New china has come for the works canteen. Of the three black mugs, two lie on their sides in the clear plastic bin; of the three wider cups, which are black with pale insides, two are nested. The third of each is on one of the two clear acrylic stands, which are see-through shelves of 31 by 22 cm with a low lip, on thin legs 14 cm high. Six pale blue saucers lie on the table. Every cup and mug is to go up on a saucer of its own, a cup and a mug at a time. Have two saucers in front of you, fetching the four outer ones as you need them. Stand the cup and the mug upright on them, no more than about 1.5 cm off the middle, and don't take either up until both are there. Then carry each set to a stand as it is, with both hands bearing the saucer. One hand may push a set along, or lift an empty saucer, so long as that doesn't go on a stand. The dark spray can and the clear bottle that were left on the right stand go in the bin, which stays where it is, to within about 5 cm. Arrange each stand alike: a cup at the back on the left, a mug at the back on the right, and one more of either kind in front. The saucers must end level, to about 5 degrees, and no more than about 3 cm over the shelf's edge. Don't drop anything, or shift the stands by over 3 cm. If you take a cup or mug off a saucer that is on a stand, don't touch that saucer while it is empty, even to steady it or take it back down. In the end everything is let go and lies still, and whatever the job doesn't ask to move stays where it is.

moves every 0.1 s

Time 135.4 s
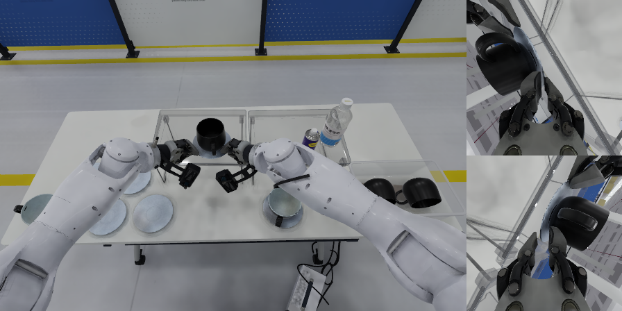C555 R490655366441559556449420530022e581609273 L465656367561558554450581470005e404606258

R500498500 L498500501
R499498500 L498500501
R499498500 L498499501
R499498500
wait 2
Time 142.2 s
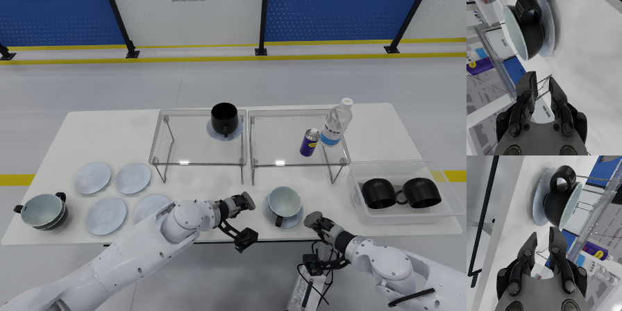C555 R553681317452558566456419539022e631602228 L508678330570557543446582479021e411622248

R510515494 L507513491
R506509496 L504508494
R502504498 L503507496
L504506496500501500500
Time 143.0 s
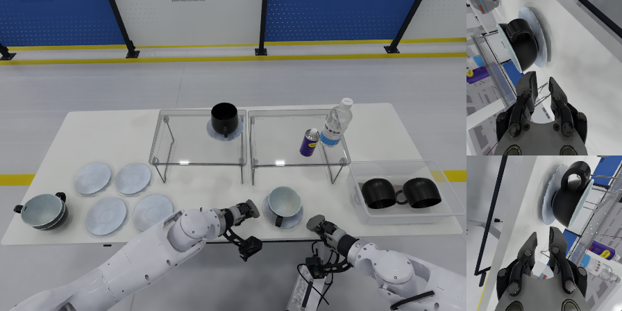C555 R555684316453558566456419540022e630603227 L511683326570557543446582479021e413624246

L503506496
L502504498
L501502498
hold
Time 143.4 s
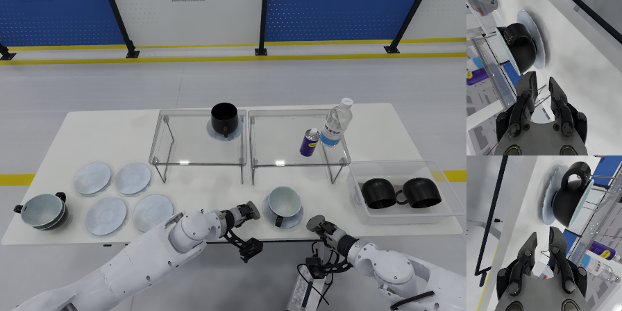C555 R555684315453558566456419540022e631603227 L512685325570557542446582479021e413624246

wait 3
R496508503 L507508501
R491515506 L512516502501501500500
R494512505 L508513501
R494506507 L507508503
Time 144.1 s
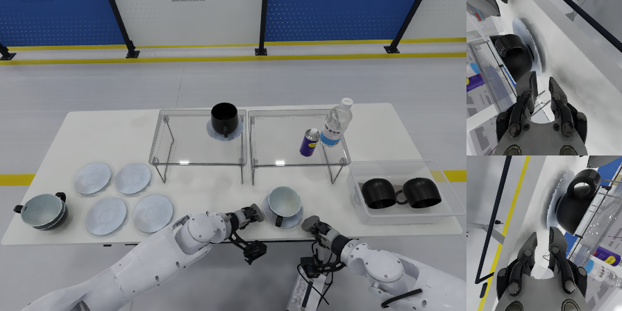C555 R553689317452558566456419540022e628607229 L516689325571557542446582481021e417626247

R492504509 L511505504
R490504508 L513504503
R496503505 L506503503
R497501505 L505501503
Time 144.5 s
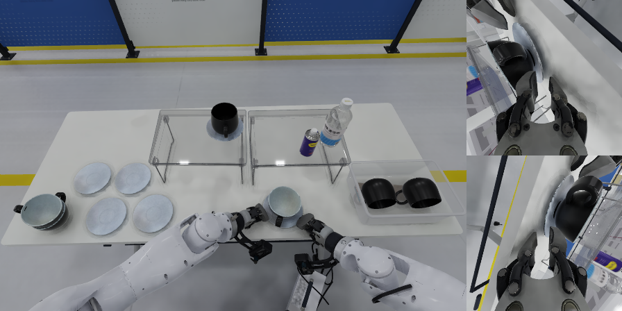C555 R549690319452558566456419540022e626610231 L519691326571557542446582481021e421627249

R496500506 L506500503
R495500506 L508500503
R497500505 L505500503
R498502504501501499478 L504502503500500501479
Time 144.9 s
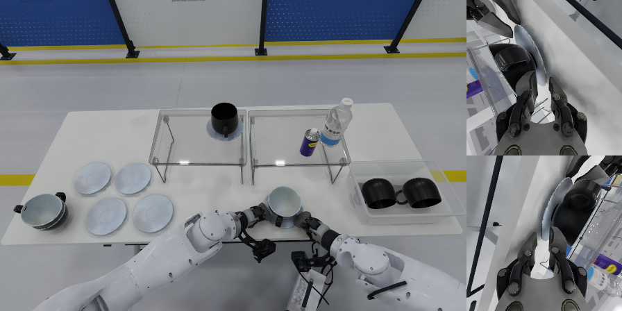C555 R547690321452558566456419539017e624611232 L522691327571557542446582481016e423627249

R498505504501501499478 L504505503500500501479
R498504502500500500490 L503504502501500501490
R498502500499500500496 L502501500500500500495
R497502498499500500495 L502501498500500500495
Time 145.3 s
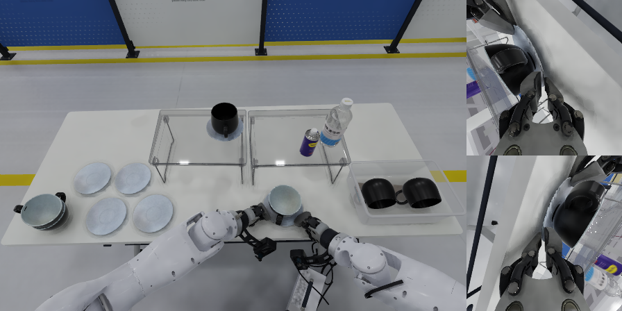C555 R547691322453557567456419539006e623612233 L522692328570557543445581481006e424627250

R497502498 L502501498500500500495
R498502498 L502501497
R498502498 L502501497
R498502498 L502501498
R498502498 L502501498
R498502498 L502501497
R498502498 L502501498
R497502498 L502501498
R498502498 L502501498
R498502498 L502501498
R498502498 L502501498
R498502498 L502501498
R497502498 L502501497
R497494498 L502493498
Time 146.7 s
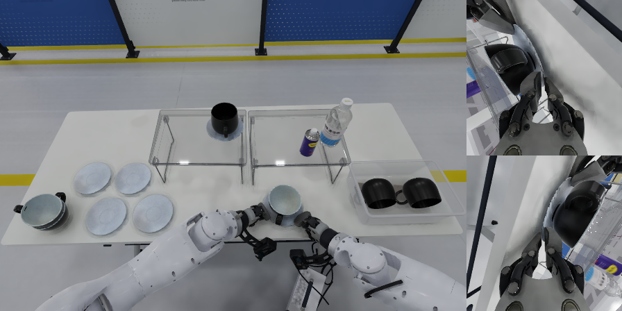C555 R547691322454558567456419539006e624612233 L522692328570557543445581481006e424627250

R496486498 L501485498
R489475499 L494474499
R482466503501498501495 L487466502
R477468505 L482468503501499498495
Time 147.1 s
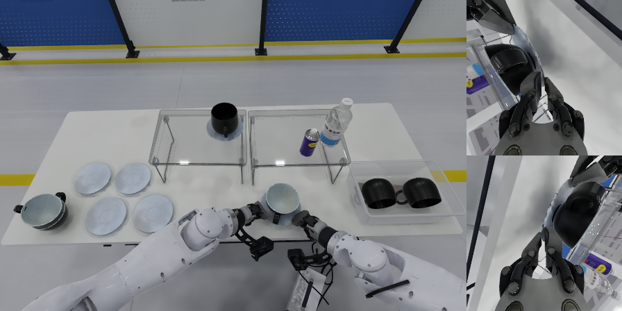C555 R543683321453559566455420540006e625610233 L518684327569558542444581480006e418625249

R475474505 L479473503
R473478504501498501495 L478478502501499499495
R474478504 L478478502501498499495
R474477504 L478478502
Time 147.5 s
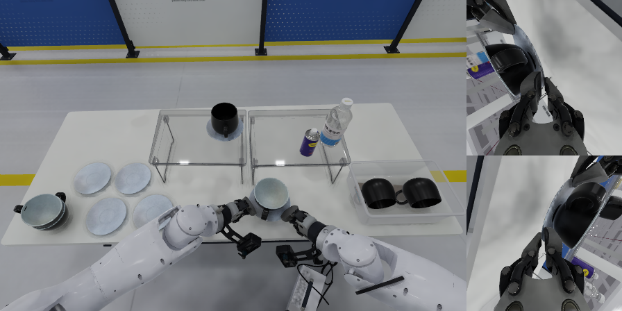C555 R534676321452559565454420539006e623612236 L508677327569558544445581479006e409622246

R474477504501498501495 L478478502
R473478504501498501495 L478478502501498499495
R474478504502498501495 L478478501
R474478503 L478478501
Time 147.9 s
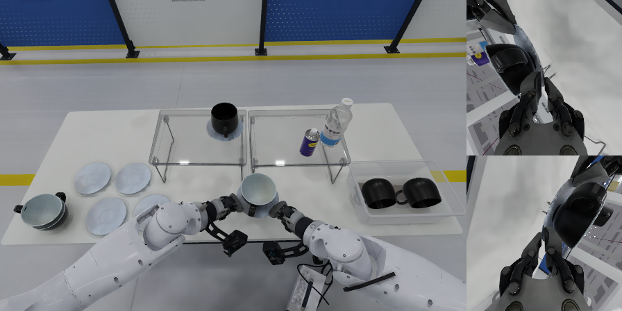C555 R524669322450559564454420538006e619614239 L498670326568558545446581478006e401618243

R474477503501498501495 L478478501501499499495
R473477503 L478478501
R474477503501498501495 L478478501501498499495
R474478503 L478479501
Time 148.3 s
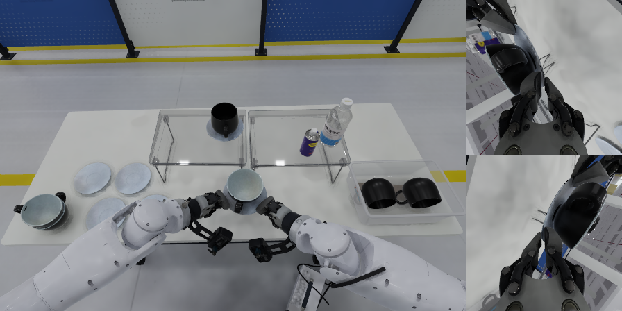C555 R514663322449559563453420537006e614617244 L488663326567558547446581476006e394613239

R474478503501498501495e484510509 L478479501
R473477503e483510510 L478479502501499499495
R474478504501498501495 L478479502
R473479506 L478480504501498499495
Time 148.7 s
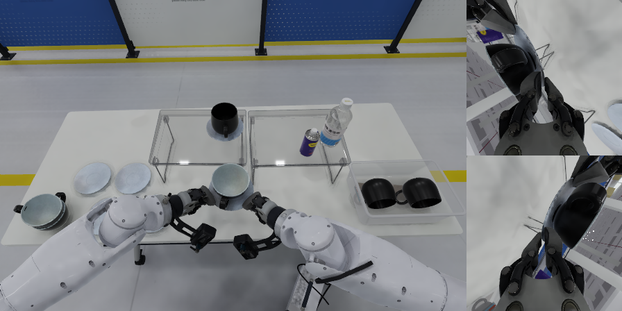C555 R505657323448559562452420536006e608620247 L480657326566558548447581475005e389607236

R473480508501498501495 L477481506
R471481512 L475482510501498500495
R468482516501498502495 L473483514
R467482518501497502495 L472483516501498499495
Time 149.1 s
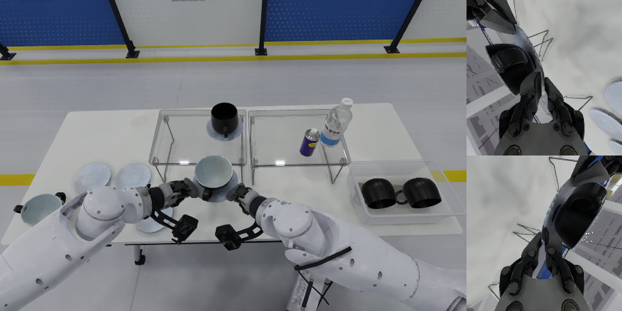C555 R493651328446559560451420535006e598622255 L467651330564558550447581474005e384602233

R477486512e485491521 L482488511
R479490515e486488522 L483491514
R474491522502498500495 L479492520501499499495
R471490527502497501495 L475491525
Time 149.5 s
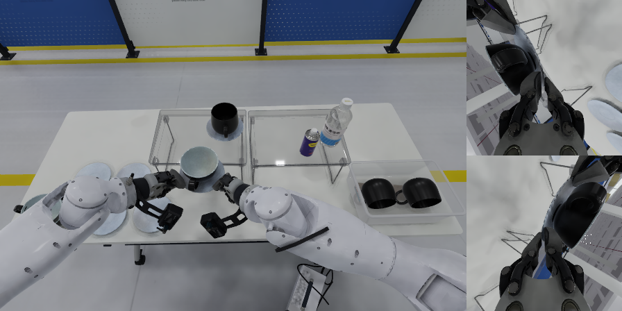C555 R485649333445559559451420534006e591619262 L459649335563558551448581472005e383599233

R480492518 L484493517501499499495
R482493519 L486494518
R477495525501498500495 L482496523500499500495
R474494530e473481522 L479495528501498500495
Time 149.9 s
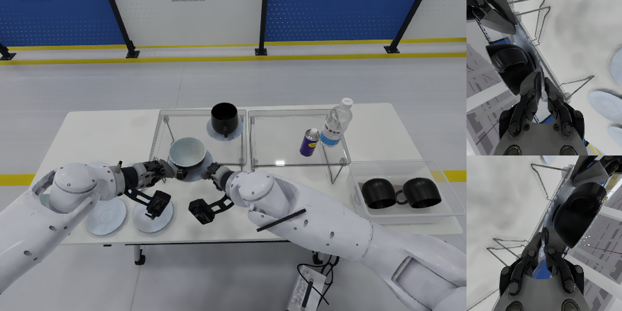C555 R475649343443559558450420532006e581615269 L449649345562558553448581471005e385599237

R482494521e482484516 L487495519
R484494518501498500495 L489496517
R481495520 L486497519501499499495
R481496525 L486498524
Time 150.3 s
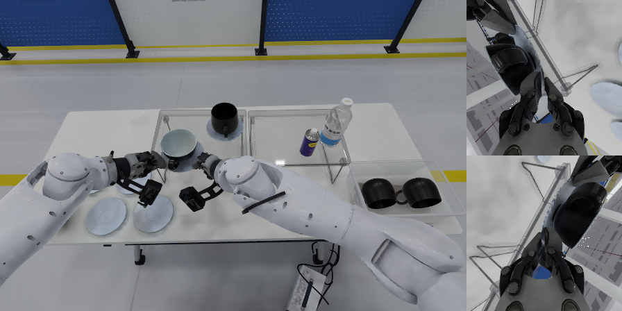C555 R468649351443559557449420531006e572610274 L442649352561558554449581470005e387600241

R483499526501499501495 L488500525
R489502524 L494503524
R494503521 L499504521
R497501513 L502502513
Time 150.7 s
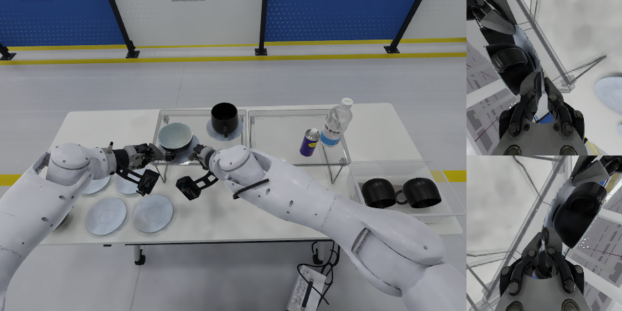C555 R465651360442559556449420531006e564606276 L439652360561558555449581470005e392602248

R498501510 L502502510
R497503510 L502504510
R498503509 L503504509
R498502506 L503503506
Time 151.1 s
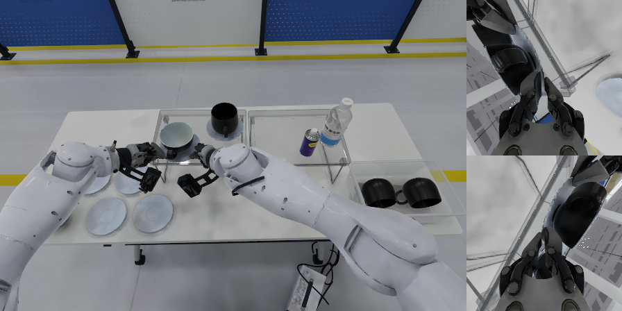C555 R465654363442559556449420531006e561606276 L439655364561558555450581470005e395603251

R498501503 L503503504
R497502502 L502503502
R497501502 L502502502
R497500500 L503501501
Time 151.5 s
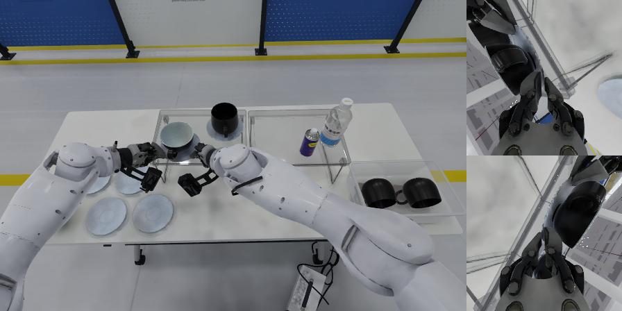C555 R465655364442558557450419530006e560606276 L438656365561557555450581471005e396603252

R498499499 L503500499
R500497498500499500517 L503500499
R502495497500499500517 L503500499
R502495497500499500514 L502500499
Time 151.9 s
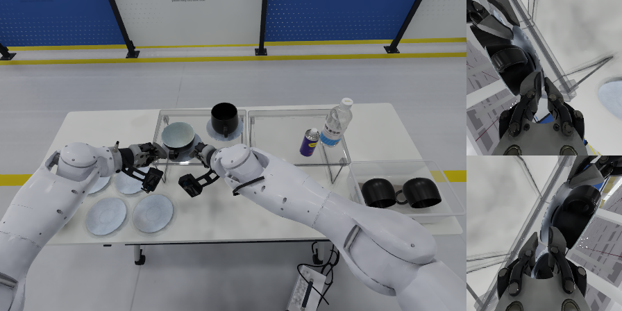C555 R465655363441558556449419530021e561606276 L440656364561557554450582471005e396603252

R501497499
R500498500
L498499501
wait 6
R505497498 L499499500
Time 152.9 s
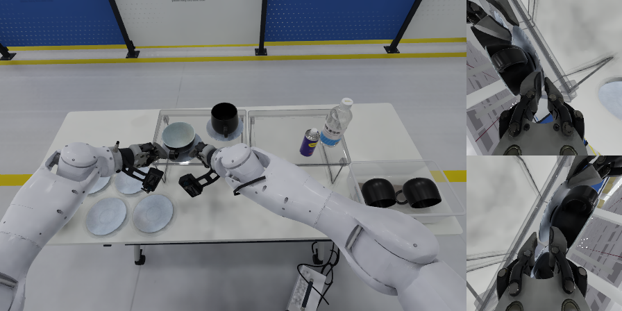C555 R466654363441558556449419530022e563606276 L440656364562557554450582471005e396603252

R510494495 L499498500
R513489492 L499498500
R514486489
R512482490 L501499501500491500495
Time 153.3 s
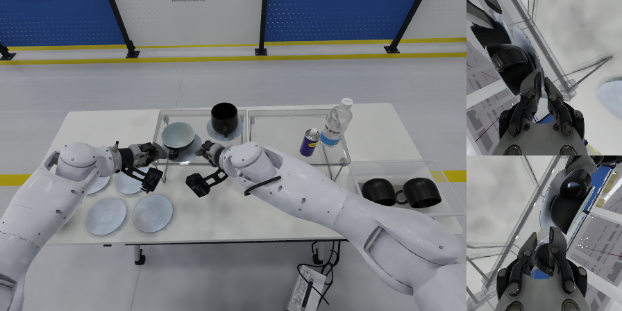C555 R472649361442558557449419530022e570606276 L439656365560557556450581469005e396604251

R510480492 L502499500500483500495
R504487495 L507499496500483500495
R501495499 L508500496500483499496
L507500499501483499496
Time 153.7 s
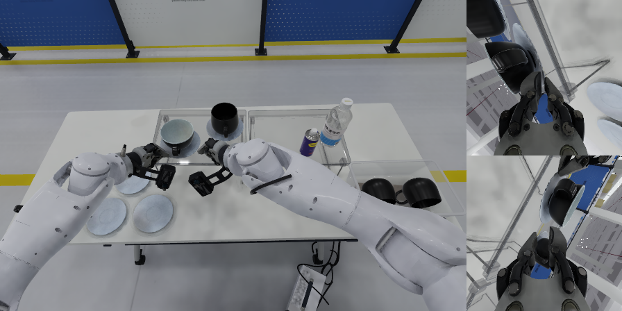C555 R474645359441558556449419530022e575606276 L440655365542557570460581457005e394607245

L506500501501483500496
L505499508500485499496
L504499513500487499496
L499499518500490499496
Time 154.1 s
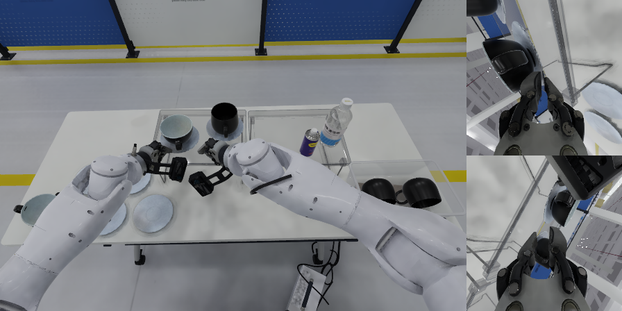C555 R474645359441558556449419530022e575606276 L440655369526557578470581450005e398612245

L497500519500494499496
L494499520500495500496
L494500518500496500496
L496500513500497500496
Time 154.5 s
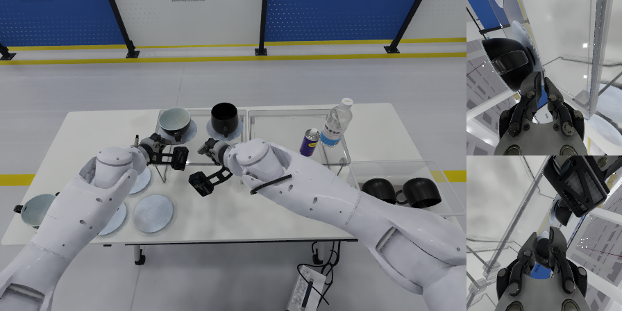C555 R474645359441558556449419530022e575606276 L438655376522557579474581448005e402613250

L497500510
L498501509500498500496
L499501508
L499501507500498500496
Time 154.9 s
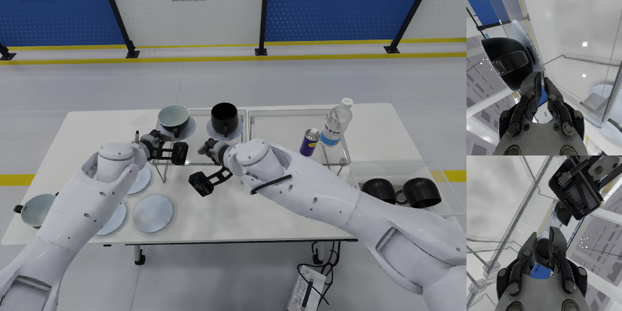C555 R474645359441558556449419530022e575606276 L437655379520557580476581447005e404613253

L499500507
L498500502500499501518
L497499497500500501518
L499498497501500500513
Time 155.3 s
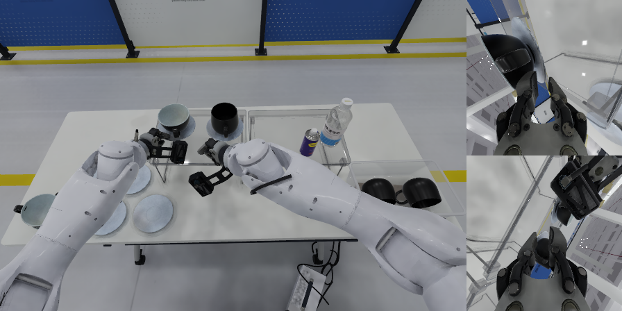C555 R474645359441558556449419530022e575606276 L436655380518558580476581447021e405612253

hold
hold
hold
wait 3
R510500498500500499500 L496495493
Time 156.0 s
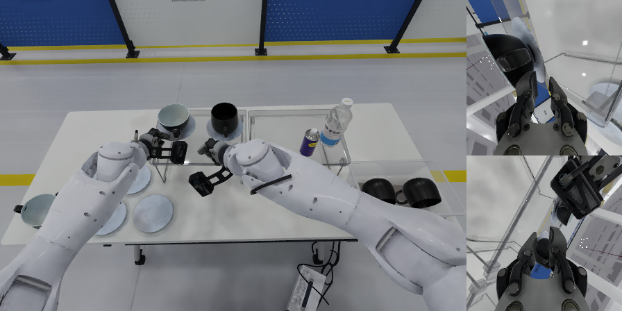C555 R474645359441558556449419530022e575605276 L436654379519557580476582447021e404613252

R521500497499499497500 L491491486
R525500497499498496505 L488483480
R522498497500498496505 L489477477
R516498497500499497500 L492479483
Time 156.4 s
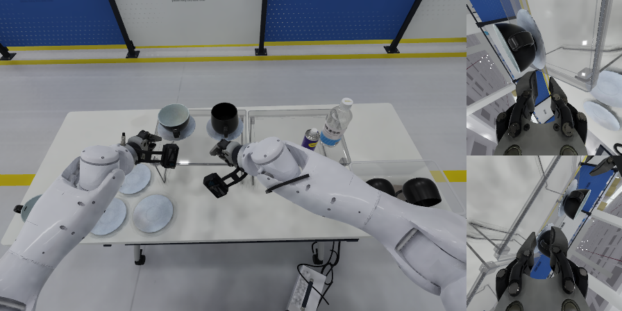C555 R484646358443562555444422530027e583604275 L431648371518557580476582447021e397612245

R519499497500498497500 L495492481500499500500
R524499496500498496500 L497502475500498499500
R532500497500498495509 L498512469500498499500
R532499495500497495509 L497516468500498499500
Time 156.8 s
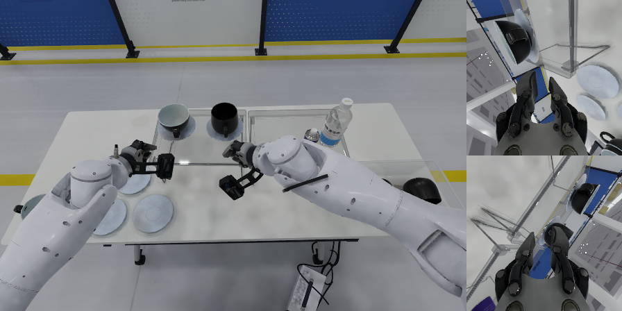C555 R493646356445565553440425529030e590602274 L430648363517556581479582447021e393612237

R535500496500498494505 L497519467500498498500
R523499497500498496500 L498513477
R523499497500498496506 L498515477499499499500
R529500496500498495506 L497516473500498499500
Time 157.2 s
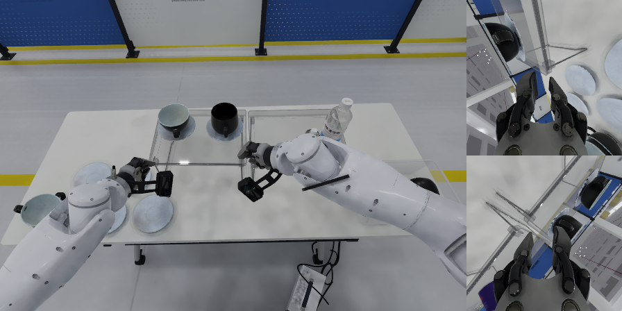C555 R506647355448569551434430527039e599598272 L429654351515555582482583447021e389612227

R536501497500498494500e523482493 L496521468500498499500
R523501497500498496500e516485496 L498515477
R523500497501498496505 L497515478499498500500
R529501495500497496505 L497516474500497499500
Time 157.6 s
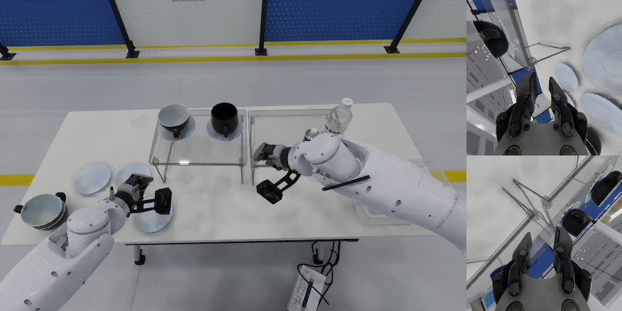C555 R518648353451572549428435525044e607593269 L428661341514555583485584447021e387611219

R536501497500498495500 L498522467500498499500e491490480
R523500498500499496500 L498516477e493491487
R522500497500499496506 L498517477499499499500
R529501496500498495506 L497517473500498498500
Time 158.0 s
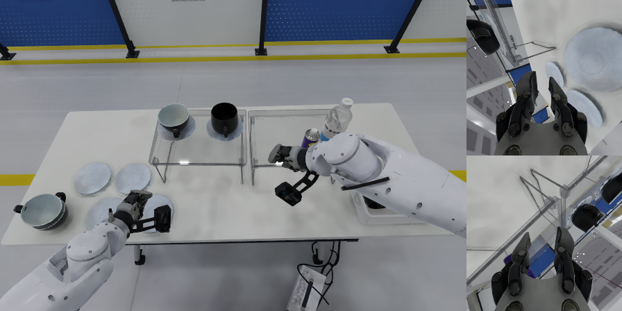C555 R528649352454575547424439523047e612590266 L427666332512553584488585448021e384608213

R537502497500498494500 L496522467499498499500
R523500497500498496500 L498515477
R523500498500498496506 L498515477499498500500
R528500496500497496506 L497517473500498499500
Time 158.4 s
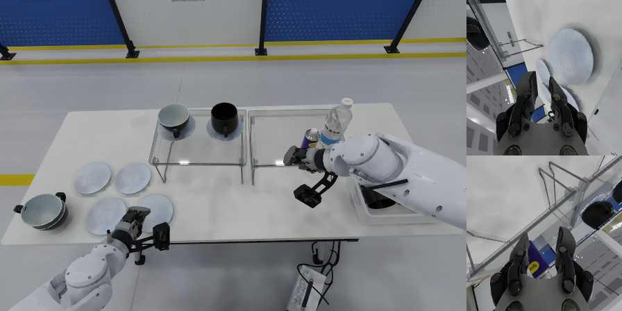C555 R541650351458579545419445521054e618586262 L426673320510553584491585448021e383605207

R537501497500498495500 L497523467499498499500
R524501498500499496500 L497517477
R523501498500499496506 L499516477499499499500
R530501496500498495506 L497516473501498499500
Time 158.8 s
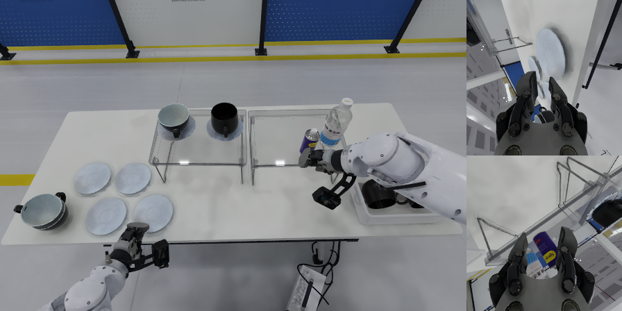C555 R551651350461581544416449519058e622584259 L425679312509552585494585448021e382604203

R538501497500498494500 L496523466499498499500
R523500498500499496500 L498517477
R524500499500499497506 L499508490
R531501497500498495506
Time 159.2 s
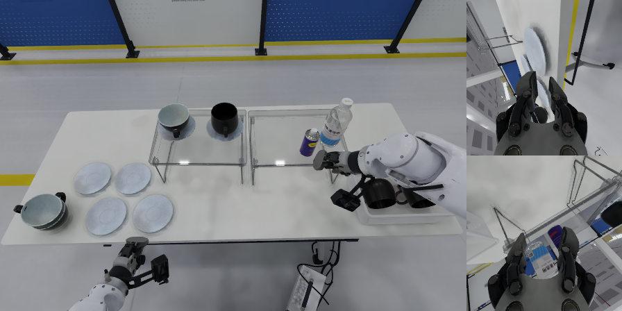C555 R562652348465583543412455516064e625581255 L424685303508553584496585447021e382603200

R539502497500499494500
R524500499500499497500
R525501499500499496505
R531501497500498495505
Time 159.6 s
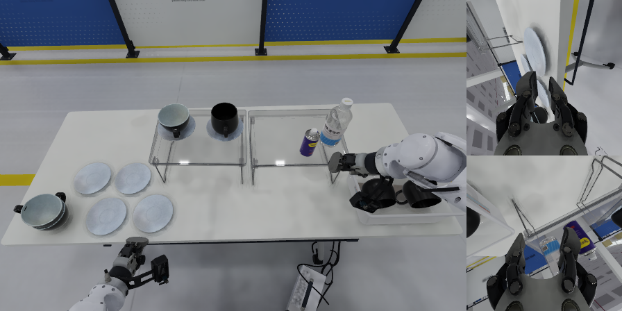C555 R576654347470586541408462513070e628579251 L424685303508553584496585447021e382603199

R538502497500499495500
R525500499500499496500
R525500499500499496506
R531501498500498495506
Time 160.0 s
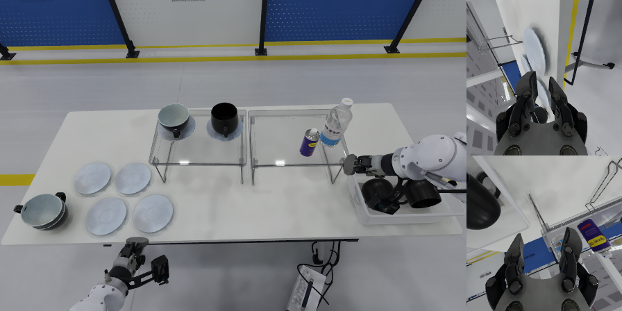C555 R588655345475588540406468510075e630578248 L424685303508553584496585447021e382603199

R540502497500499494500
R525500498500500497500
R524500498500499497506
R531501497500498495506
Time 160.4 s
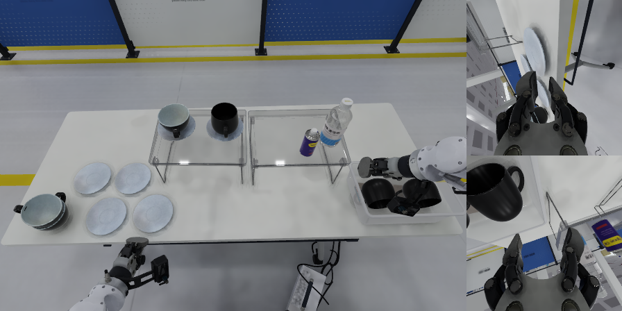C555 R600656344479590539404474508081e632577245 L424685303508553584496585447021e382603199

R540502497500499494500
R525501499500499496500
R525500499500499496506
R531501498500498496506
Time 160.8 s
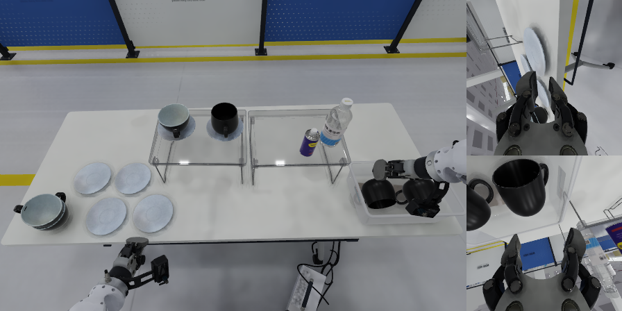C555 R611657343484591539402481505086e632576243 L424685303508553584496585447021e382603199

R539502497500499495500
R526501498500500496500
R525500498500500496506
R531500497500498495506
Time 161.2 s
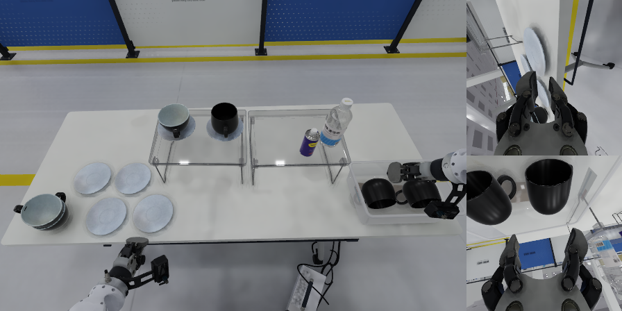C555 R623658341489592538401487503092e633576242 L424685303508553584496585447021e382603199

R539501496500498494500
R526501498500499496500e500492502
R524501498500500497505e499492503
R527500498500499496505
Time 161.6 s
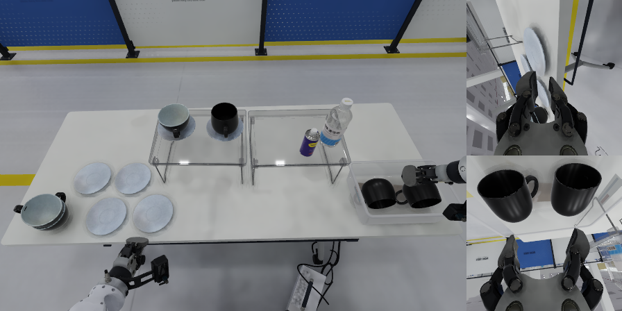C555 R634659340493593537400493500096e633574242 L424685303508553584496585447021e382603199

R529500498500499495500
R523500499500499496500
R518500500
R510499500
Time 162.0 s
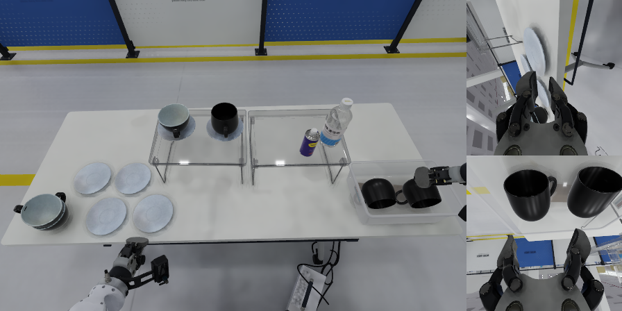C555 R642659339497593537400497499098e633574242 L424685303508553584496585447021e382603199

R508500500500500498500e499492504
R509500500e498491505
R511499499
R510499500500500498500
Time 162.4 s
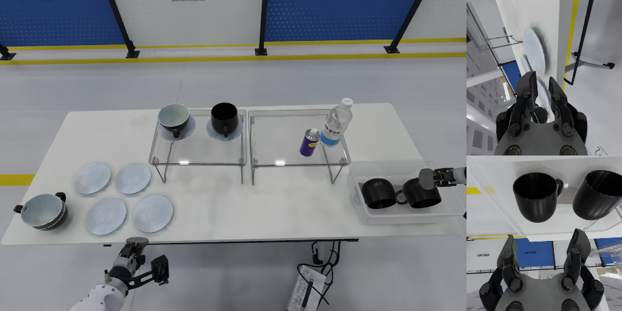C555 R646660339498593536400499498098e633572243 L424685303508553584496585447021e382603199

R508499501
R507499502
R508499501501500499500e498492504
R504499501e498492504
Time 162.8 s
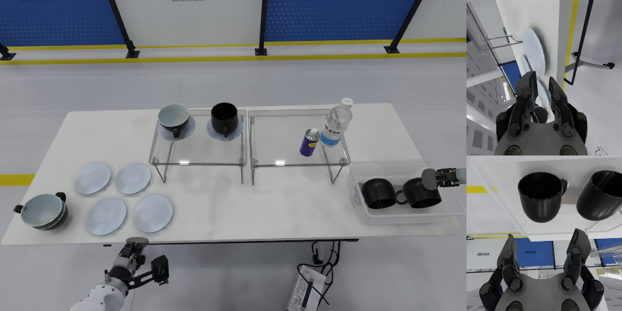C555 R648660339499593537400500498098e632571244 L424685303508553584496585447021e382603199

R504498500
R501498502
R500498502
R500498503
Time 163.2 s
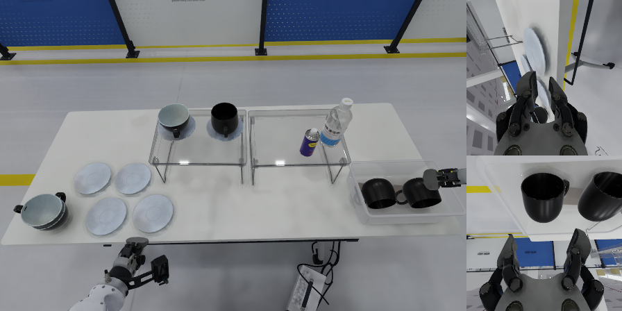C555 R649660339500593537400501498098e632570244 L424685303508553584496585447021e383603200

R500499502
hold
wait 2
L500507506
L500515511501499500500
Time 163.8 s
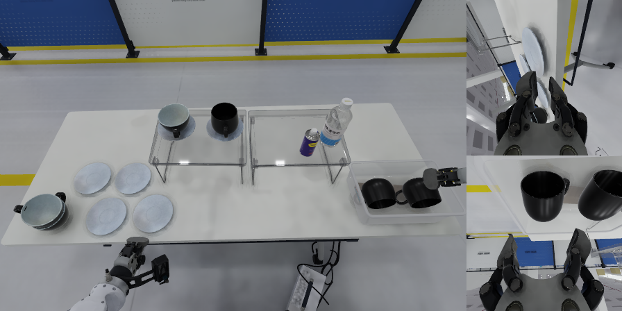C555 R649660339500593537400501498098e632570245 L424687304508553585496585447021e384605200

L501514517
L502511520
L502504519
L502501515
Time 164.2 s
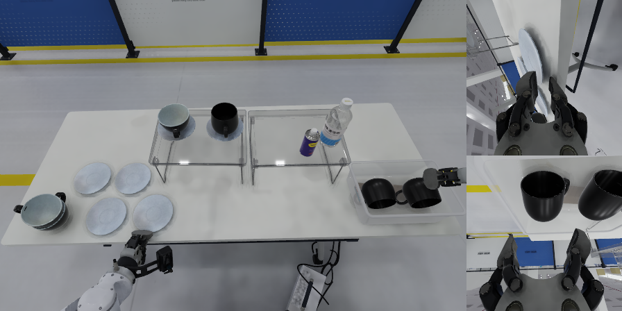C555 R649660339500593537400501498098e632570245 L424691310507553585496585448021e387611202

L502502511500500500478
L502504508500500500478
L502503504500500499490
L502502501
